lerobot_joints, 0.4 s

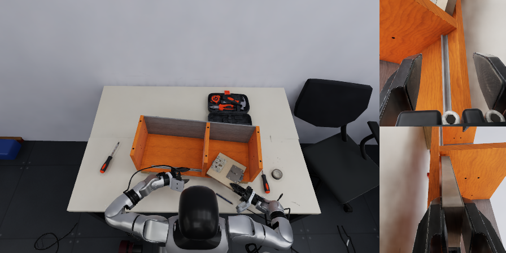R joints 3 -62 9 10 -65 -55 -48, 208 -173 85, 56 83 -2, 4 0 100, 15. L joints -33 70 -39 -23 -6 -11 -23, 253 31 112, 35 -86 -38, -67 5 -74, 49. Camera -114 48 1094, 54 -3 -84, -2 -100 2
{"right_j1.pos": 2.9, "right_j2.pos": -61.7, "right_j3.pos": 8.7, "right_j4.pos": 10.0, "right_j5.pos": -65.3, "right_j6.pos": -55.1, "right_j7.pos": -47.7, "right_grip.pos": 18, "left_j1.pos": -33.1, "left_j2.pos": 70.1, "left_j3.pos": -38.9, "left_j4.pos": -23.5, "left_j5.pos": -6.1, "left_j6.pos": -10.6, "left_j7.pos": -22.9, "left_grip.pos": 59}

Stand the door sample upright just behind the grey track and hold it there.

{"right_j1.pos": 20.3, "right_j2.pos": -49.1, "right_j3.pos": 2.4, "right_j4.pos": -14.8, "right_j5.pos": -57.3, "right_j6.pos": -30.2, "right_j7.pos": -27.5, "right_grip.pos": 0, "left_j1.pos": -33.1, "left_j2.pos": 70.1, "left_j3.pos": -38.9, "left_j4.pos": -23.5, "left_j5.pos": -6.1, "left_j6.pos": -10.6, "left_j7.pos": -22.9, "left_grip.pos": 60}
